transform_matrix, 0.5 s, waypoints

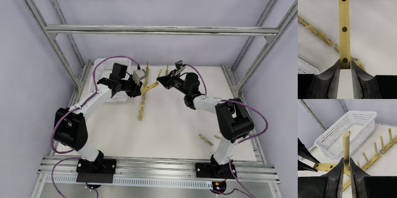R 430 -9 235, 62 79 3, 72 -55 -42, 8. L 364 101 192, 43 -65 -63, -83 -55 1, 18. Camera -181 15 928, 56 3 -83, 4 -100 -1
right matrix: 0.308 0.724 0.617 0.430 -0.282 -0.550 0.786 -0.009 0.909 -0.416 0.034 0.235; gripper: 0.008
left matrix: 0.349 -0.834 0.427 0.364 -0.520 -0.552 -0.652 0.101 0.780 0.006 -0.626 0.192; gripper: 0.018

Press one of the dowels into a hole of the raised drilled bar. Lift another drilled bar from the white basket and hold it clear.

right matrix: 0.317 0.711 0.627 0.429 -0.257 -0.572 0.779 -0.006 0.913 -0.408 0.001 0.226; gripper: 0.000
left gripper: 0.000
